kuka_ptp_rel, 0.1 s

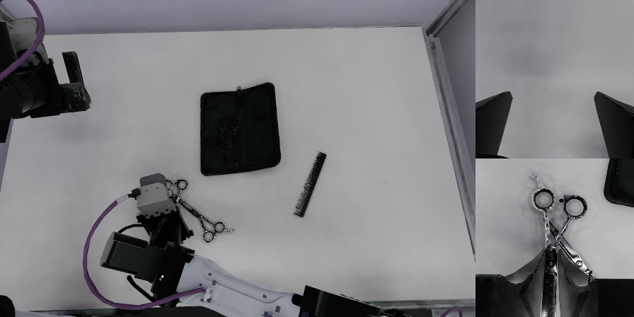R joints 71 129 96 -27 45 44, 255 143 46, 79 11 -60, 22 -97 10, 12. L joints 3 103 97 -45 -2 -2, 454 341 194, 62 8 -78, 12 -99 -1, 87. Camera 152 0 761, 29 0 -96, -2 -100 0

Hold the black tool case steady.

R: PTP_REL {A1 -0.32, A2 -4.17, A3 -6.30, A4 3.46, A5 -1.43, A6 -2.25}
R: GRIP(0.0)
